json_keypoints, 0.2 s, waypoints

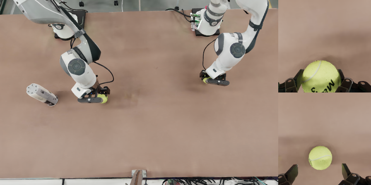R 544 -223 104, 0 -1 -100, 2 -100 1, 85. L 423 463 38, -3 0 -100, -15 -99 1, 67. Camera 864 34 1031, -34 -2 -94, 1 100 -2
{"right": {"points": [544.3, -222.1, 224.4, 543.4, -170.6, 104.0, 545.3, -275.6, 104.9]}, "left": {"points": [427.3, 462.7, 158.4, 417.1, 419.6, 38.7, 429.8, 505.6, 38.2]}}

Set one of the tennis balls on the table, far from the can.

{"right": {"points": [543.1, -223.0, 223.7, 542.2, -171.3, 103.3, 544.1, -276.6, 104.1]}, "left": {"points": [444.3, 460.9, 157.2, 439.7, 437.7, 37.2, 447.3, 484.1, 37.2]}}
